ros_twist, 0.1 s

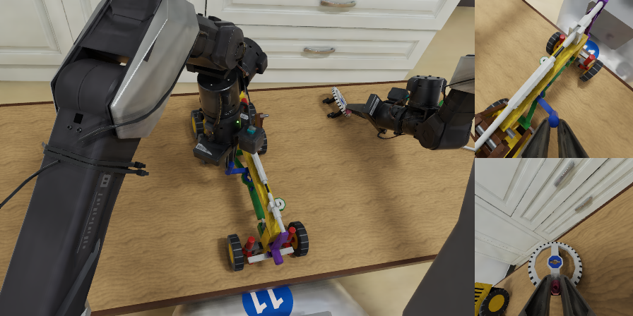R 511 -291 337, 74 44 -50, -4 -71 -70, 13. L 331 60 431, -7 -15 -99, -71 70 -6, 11. Camera -39 181 992, 54 -20 -81, -19 -97 12

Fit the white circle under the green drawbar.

right_twist: {linear: {x: -0.007, y: 0.018, z: -0.010}, angular: {x: 0.00, y: 0.00, z: 0.00}}
right_gripper: {position: 0.000}
left_twist: {linear: {x: 0.000, y: 0.000, z: 0.000}, angular: {x: 0.00, y: 0.00, z: 0.00}}
left_gripper: {position: 0.000}
